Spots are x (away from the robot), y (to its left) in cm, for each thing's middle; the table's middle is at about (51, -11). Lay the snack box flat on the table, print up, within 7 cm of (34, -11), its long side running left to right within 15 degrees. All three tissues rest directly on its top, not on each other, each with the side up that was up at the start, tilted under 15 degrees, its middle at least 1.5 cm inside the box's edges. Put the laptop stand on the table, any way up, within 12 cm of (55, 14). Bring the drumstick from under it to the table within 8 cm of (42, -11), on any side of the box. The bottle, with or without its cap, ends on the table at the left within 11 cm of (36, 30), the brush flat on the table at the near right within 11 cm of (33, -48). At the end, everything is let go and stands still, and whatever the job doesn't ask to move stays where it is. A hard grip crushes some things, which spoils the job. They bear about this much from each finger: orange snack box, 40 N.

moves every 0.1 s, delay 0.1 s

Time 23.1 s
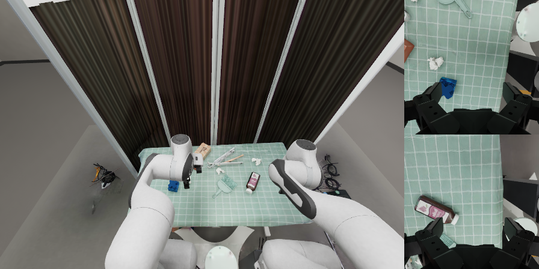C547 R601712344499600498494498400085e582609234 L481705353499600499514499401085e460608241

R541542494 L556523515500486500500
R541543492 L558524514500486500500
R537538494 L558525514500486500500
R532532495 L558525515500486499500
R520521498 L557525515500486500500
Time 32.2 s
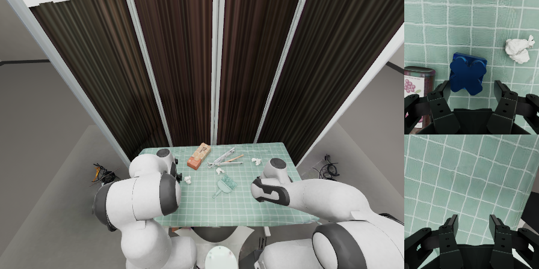C547 R577743350501600501531501405044e584604263 L451750376500600500600500505062e456608293

R440509517500488501500 L548505525499493500500
R440509516500487500500 L538509522499494500500
R440509515500487500500 L517515513499497500500
R441509516500488501500 L505517505
R441509517500488501500 L499511500
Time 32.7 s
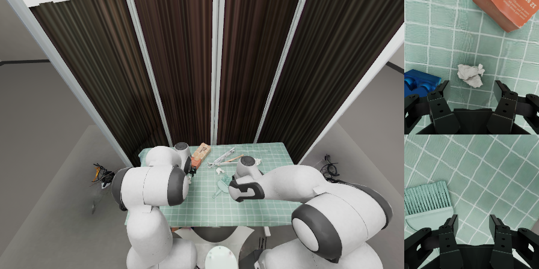C547 R544748358500600501554501416044e576605280 L467755385500600499599500513062e459611302

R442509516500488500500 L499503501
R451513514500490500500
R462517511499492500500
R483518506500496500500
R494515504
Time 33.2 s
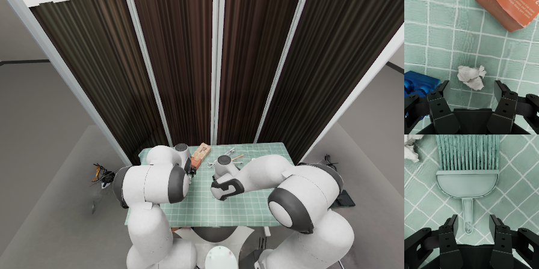C547 R521756363499600500567501426044e568610294 L467756385500600500599500513062e459612304

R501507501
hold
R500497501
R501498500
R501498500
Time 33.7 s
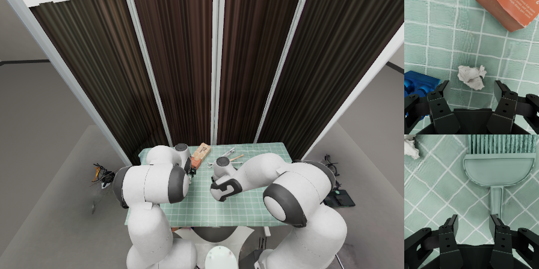C547 R521758363499600501567501426044e566612297 L467756385500600499599500513062e459612304

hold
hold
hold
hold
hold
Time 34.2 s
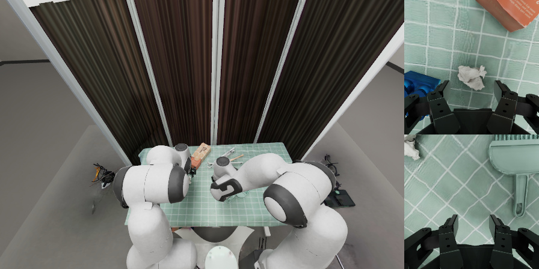C547 R522758363499600501567501426044e567612297 L467756385500600499599500513062e459612305

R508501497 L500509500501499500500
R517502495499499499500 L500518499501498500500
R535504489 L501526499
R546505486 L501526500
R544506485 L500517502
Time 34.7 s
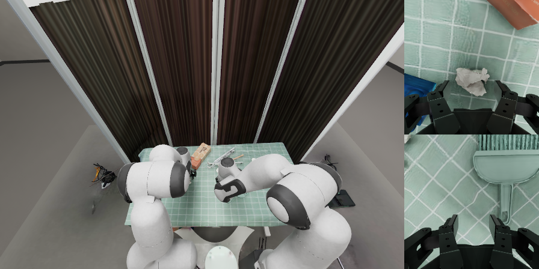C547 R534759360501600500568499426044e569611295 L467765385500600500599500514062e459615309

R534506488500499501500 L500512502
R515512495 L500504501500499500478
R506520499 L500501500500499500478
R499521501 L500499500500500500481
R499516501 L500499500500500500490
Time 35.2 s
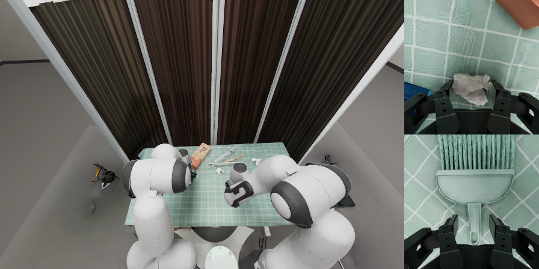C547 R544767356500600499568499427044e571610296 L467768385500600500599500515041e460617313

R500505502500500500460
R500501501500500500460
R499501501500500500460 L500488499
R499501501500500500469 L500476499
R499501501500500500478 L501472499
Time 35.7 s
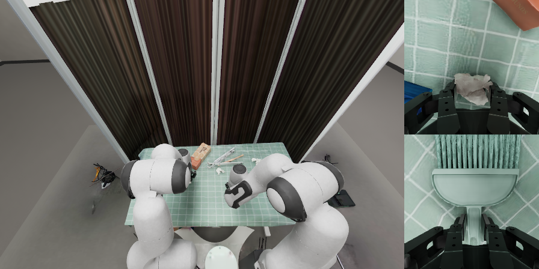C547 R544768356500600499568499427020e571612299 L467764385500600500599500515039e460616311

R500501501500500500481 L501477498
R500501501500500500481 L501492499
R500501501500500500481
hold
hold
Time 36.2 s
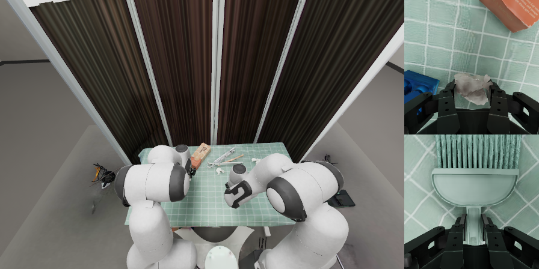C547 R544768357500600499568499427019e571612299 L467758385500600500599500515039e460613305

hold
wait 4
R503491499 L503496508500506500500
R506482498 L507491517500511500500
R526479493 L514482536500521500500
R543484487 L518477548500530500500
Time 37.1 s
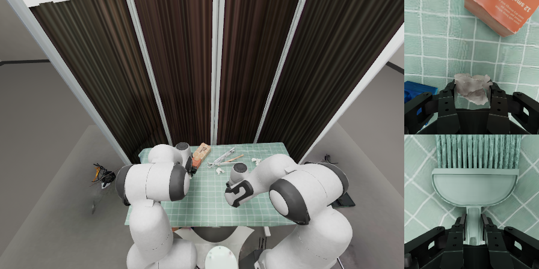C547 R547762356501600499568499427019e573610295 L470754392500600501600500496039e460614308

R560494483 L519480553499531500500
R562496485 L517486549498530501500
R561495485 L513495537499524501500
R561494484 L510498528500517500500
R561495484501500500490 L504510512500508500500
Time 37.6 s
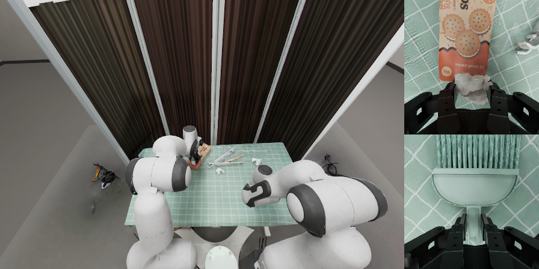C547 R580761348500600499568499427019e582606285 L479748415501600501586500448039e460620317

R561495485 L500519505
R551498488 L499520500
R540499490 L499513501
R518510495 L499503501500500501528
R506521498 L500500500500500501528
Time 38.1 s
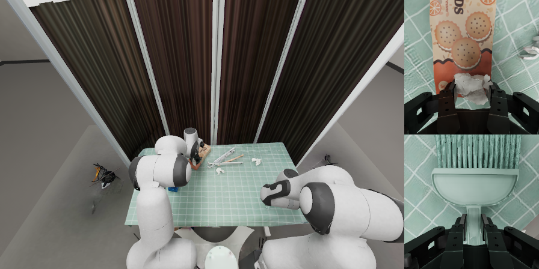C547 R604761343501600500568499427019e588606283 L479755416501600500585499447042e460624322

R498522500 L499500500500500501525
R499514502 L499500500500500501516
R499502502501501501521 L499500500500500501508
R500500500500500500521
R500500500500500500521
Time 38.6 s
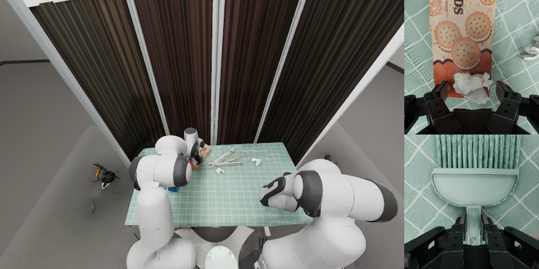C547 R604768343501600499568499427028e588608292 L480755416501600500585500447067e460624322

R500499500500501500512
hold
hold
hold
hold
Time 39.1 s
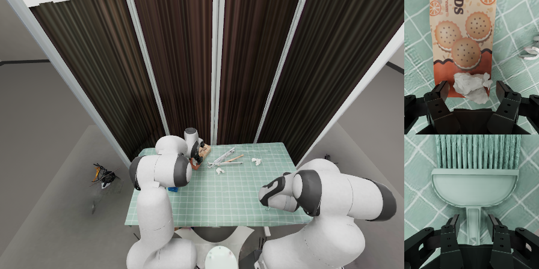C547 R604768343501600499567499426040e588608292 L479755416500600500585500447067e460624322

hold
hold
hold
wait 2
R500489502 L500490500
R500479504501500501500 L500479500
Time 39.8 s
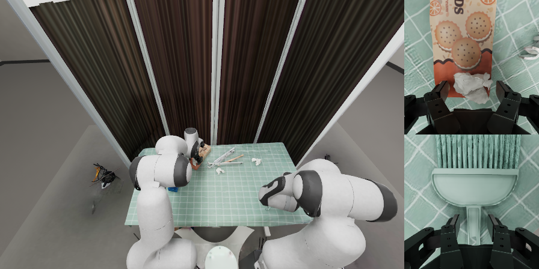C547 R604767343500600499567499426040e588608291 L479754416500600500585500447067e461624321

R498474524501509501540 L503471508499495500518
R497479542500518500540 L507472516499490499518
R495488561499523500540 L513487536500480499515
R495493566499525500533 L515499548500471500506
R497494565499525500525 L518507557500469500500
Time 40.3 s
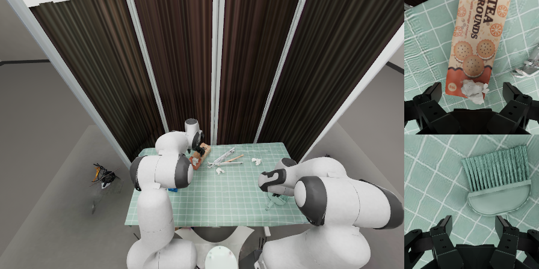C547 R602756366499600501539501408069e587608290 L483744429500600501597500475085e463628324

R497493565499524500516 L519504558500468499500
R496492566499524500507 L517500557501468498500
R496493566499525500500 L515501556501469499500
R497493565499525499500 L513509545501475500500
R497492565499524499500 L511513534500481500500
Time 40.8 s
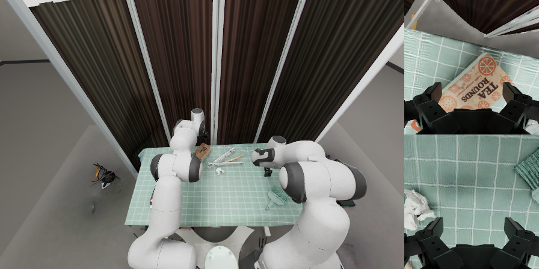C547 R600751400500600501493501400085e585616308 L492746457500600503595499532085e470649339

R498498554499521500500 L505515517500490499500
R499505544499517500500 L500514508
R502515522499509499500 L499508501
R501518509 L500502501
R500511500
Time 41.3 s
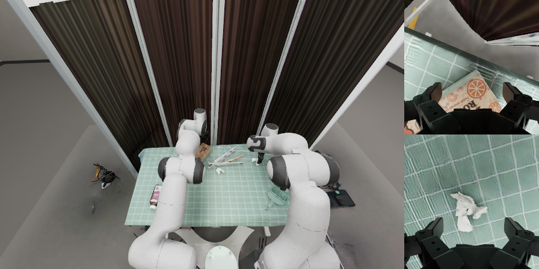C547 R599754418500600500470500405085e583625320 L493752462500600503592498540085e472662344

R501503501
hold
hold
hold
hold
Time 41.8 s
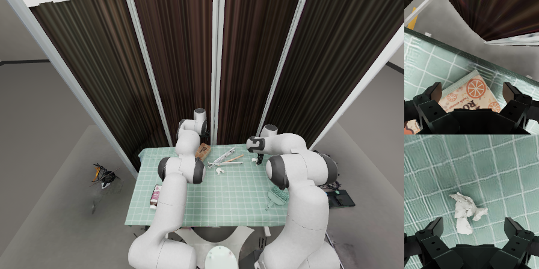C547 R599755418500600500469500405085e582627322 L493752462501600503592498540085e472663344

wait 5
R500510501500503500500 L501511500500502500500
R500519501499506500500 L502522500500504500500
R500529501500504500500 L502534501
R500529502 L501537502
R499521501 L501523496499500501500
R498513501 L502510489497500501500
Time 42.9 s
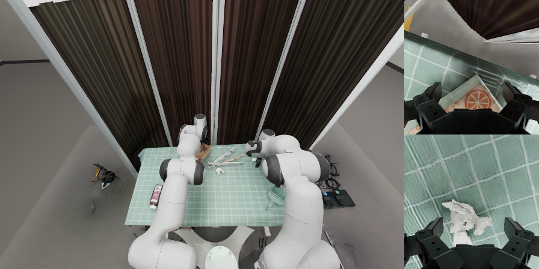C547 R599768418501600500464500407085e582632327 L493767461501600502593498536085e473666345

R499504502500500501470 L497499483
R500501501500500501470 L490498479
R499500500500500501474 L482501475
R499500500500500501483 L480501472
R499500500500500501492 L480500471
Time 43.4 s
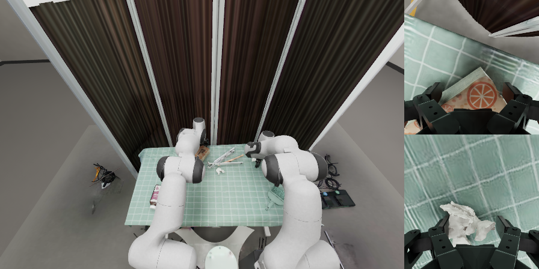C547 R599769418501600500464500407055e582633328 L488766450500600500593500536085e471655342

L481500471
R499488500 L481500471
R499476500 L481500472
R499471499 L481500473
R501476497 L481500474
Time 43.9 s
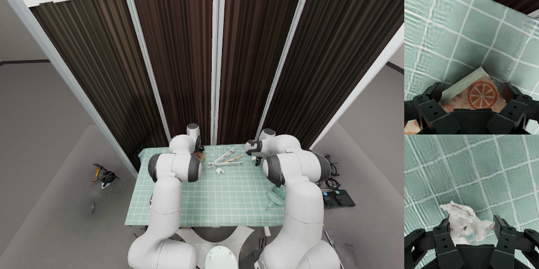C547 R598761419499600500464500407055e582631326 L479766435500600500593500536085e468642336

R501492497 L485500485499494500500
L490500496499488500500
L492500509500480500500
L491501512500474501500
L490502511500478501500
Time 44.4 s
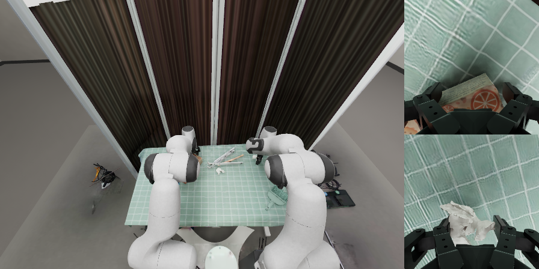C547 R599759418500600500464500407055e582628323 L472766433501600500579499562085e467638333

L493501508499483501500
L494500502500486500500
L492500499500489500500
L484500483500492500500
L476500468500495501500
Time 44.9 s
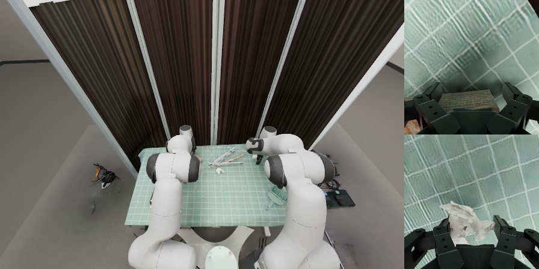C547 R599759418500600500464500407055e582628323 L467766432501600500561500579085e468637333

L473499459500496500500
L474499460501495500500
L486499470500499500500
L497499476500503500500
L513499484500508500500
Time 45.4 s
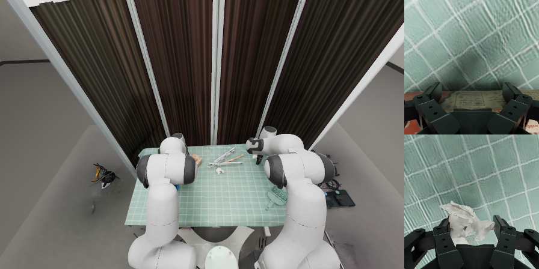C547 R599759418500600500464500407055e582628323 L458766414501600499559500581085e465628325

L518500486501511500500
L525501481501516500500
L528500475500520501500
L528499468500518501500
L527499466500516500500
